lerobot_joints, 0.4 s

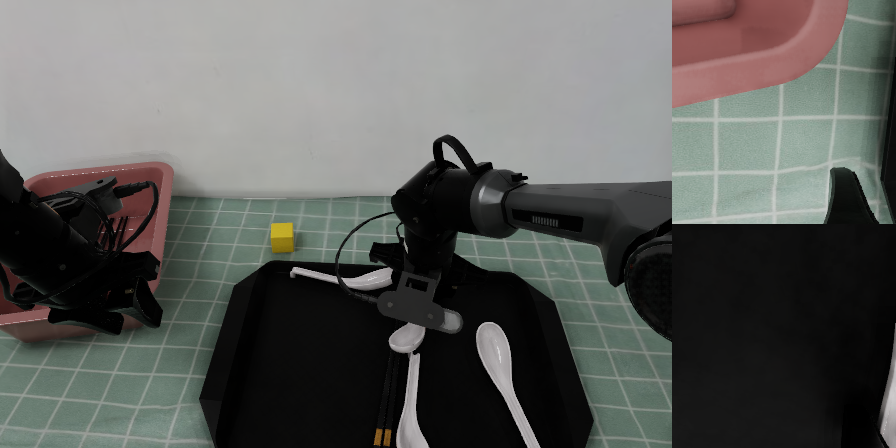R joints 29 135 -99 -18 51 -118, 452 -90 19, 29 -12 -95, 36 93 0, 29. L joints 3 93 -63 -21 55 12, 328 243 125, 15 -30 -94, -1 -95 30, 39. Camera 8 30 529, 75 0 -66, -1 -100 -1
{"right_j1.pos": 29.1, "right_j2.pos": 135.0, "right_j3.pos": -99.1, "right_j4.pos": -18.5, "right_j5.pos": 51.2, "right_j6.pos": -118.0, "right_grip.pos": 29, "left_j1.pos": 3.3, "left_j2.pos": 92.7, "left_j3.pos": -63.0, "left_j4.pos": -20.8, "left_j5.pos": 55.3, "left_j6.pos": 11.6, "left_grip.pos": 39}

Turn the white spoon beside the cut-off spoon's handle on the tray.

{"right_j1.pos": 29.0, "right_j2.pos": 135.3, "right_j3.pos": -99.2, "right_j4.pos": -18.5, "right_j5.pos": 51.5, "right_j6.pos": -117.9, "right_grip.pos": 28, "left_j1.pos": -2.8, "left_j2.pos": 82.7, "left_j3.pos": -54.7, "left_j4.pos": -25.6, "left_j5.pos": 51.5, "left_j6.pos": 8.8, "left_grip.pos": 39}
